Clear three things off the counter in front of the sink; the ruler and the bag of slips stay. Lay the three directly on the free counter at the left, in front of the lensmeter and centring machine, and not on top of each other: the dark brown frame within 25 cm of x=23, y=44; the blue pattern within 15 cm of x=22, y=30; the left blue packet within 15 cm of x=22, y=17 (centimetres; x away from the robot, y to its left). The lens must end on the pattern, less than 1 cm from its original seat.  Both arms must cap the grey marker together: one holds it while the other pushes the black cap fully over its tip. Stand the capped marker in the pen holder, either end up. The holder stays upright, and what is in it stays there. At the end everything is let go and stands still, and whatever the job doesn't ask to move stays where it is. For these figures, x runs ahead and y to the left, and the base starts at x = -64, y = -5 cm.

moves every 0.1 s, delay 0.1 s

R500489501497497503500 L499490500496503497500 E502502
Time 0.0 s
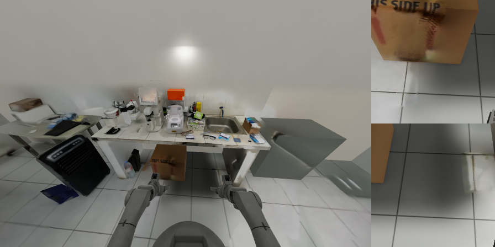C533 R563709350501586551600500498119e553605233 L451708352502586551600500497119e435604234 E500533

R501480502493493506500 L497480500493506494500
R505460507489487512500 L490461504489511489500
R507447509485483516500 L488449504485516485500
R513432513485480518500 L481433508483519482500
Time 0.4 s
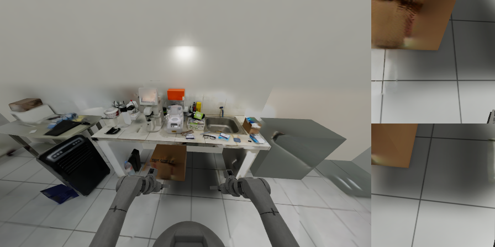C533 R560697348476591535597520514119e569603243 L453696350525591535597480483119e421598245 E500533

R515424513484478520500 L479427509482520480500
R517415509485481506500e622415584 L475417506483517495500e408374592
R534400516488488489500e603397586 L457402514488511513500e432361590
R527392513489490475500e575389590 L467393510489509525500e460361590
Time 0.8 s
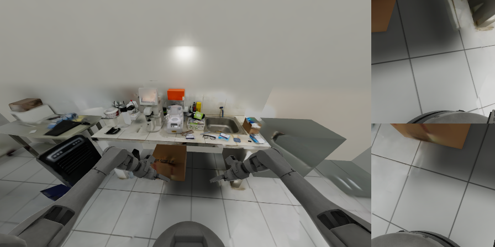C533 R555681351458589518588536530119e595594263 L457681351542589516588464468119e400581266 E500533

R525379509489490466500e553379600 L468380506489508534500e482355597
R526382509490484460492e530368610 L467372503489513540500e505348604
R530384511491477455492e509351618 L463364501490518546500e529330608
R537398515496465459478e502340609 L457371501494530542500e540310595
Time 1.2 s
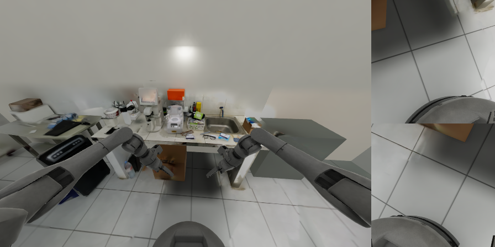C533 R544665352470595505586525544110e603575285 L467664353531595506586475455119e397556289 E500533

R546413524502454465483e498349590 L448379506500541537500e545309573
R548434530505446471475e496362568 L442396509503545532500e541326549
R544453533507441477484e495378549 L446412507505548526500e535351528
R534472534507437484474e493400534 L449429509505544521500e529377512
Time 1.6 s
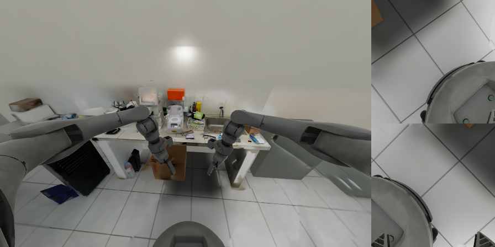C533 R545654355488599499565508576073e602552303 L467647352512599498567491426119e405527306 E500533

R523488530505434488484e491424523 L462444510504538514500e524404502
R514498522502435491479e489446516 L478460509503529508500e518432497
R506504514500440493488e488466512 L493474507503520504500e513457496
R500506509499454495486e489483509 L504484508503509500500
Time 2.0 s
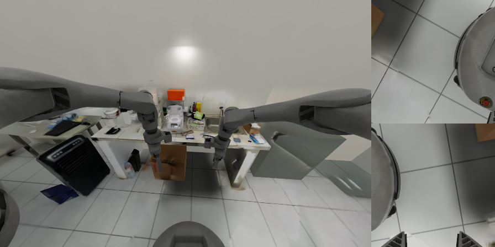C533 R549656364498600500502500600041e600535310 L457634353499600499536500407119e412503309 E500533

R491505508500472499493 L504494504
R492505507501485500493 L501499501
R496505503500490500500 Le509489501
R498503501500495500500 Le509489501
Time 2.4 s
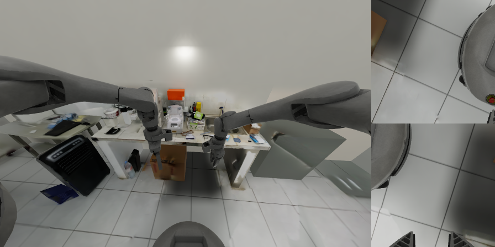C533 R547657366499600500475500597032e597532312 L457634353499600500534500406119e413499308 E500533

L503494507
R502501498
R502501498 L497503497
R501501499 L498502498
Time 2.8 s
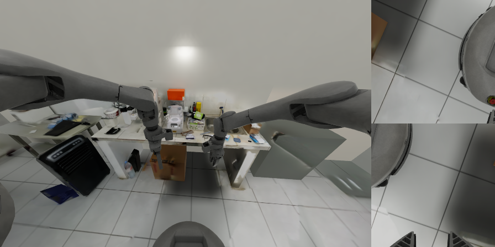C533 R546657366499600500473500596031e597532312 L458633354500600501534501406119e414497308 E500533

hold
hold
hold
hold
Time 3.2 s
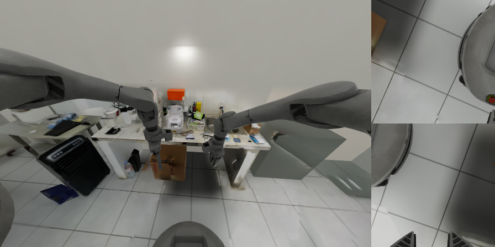C533 R546658366499600500473500596031e597532312 L458633354499600500534501406119e415497308 E500533

hold
B505498501
B510497502
B514495502
B518494503
B520493503
B521492503
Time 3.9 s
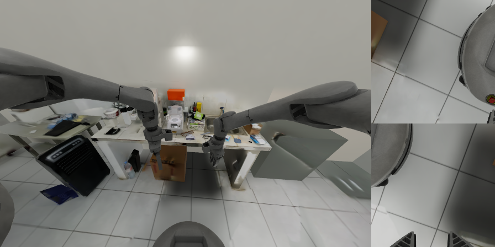C533 R552663364499600500473500596031e602537309 L463638352500600500533501406119e420502306 E500533

B522492503
B522492503
B522492503
B522492503
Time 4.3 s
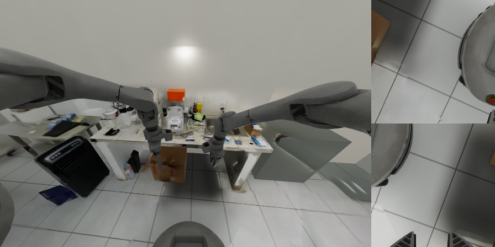C534 R547662365499600500473500596031e597537311 L458638353500600500533501406119e415501307 E500533

B522492503
B521492503
B521492503
B521492503
